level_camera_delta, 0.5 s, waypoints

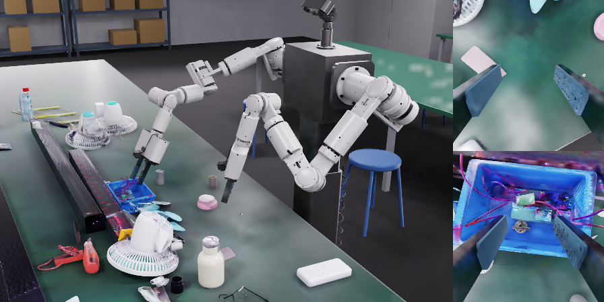R -340 792 1863, -41 87 -26, -54 0 84, 53. L 2 723 1573, -26 96 5, 18 0 98, 63. Camera 880, 0 34 94, 100 0 0

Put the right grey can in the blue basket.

R524502610497466503501 L500501500500500500500
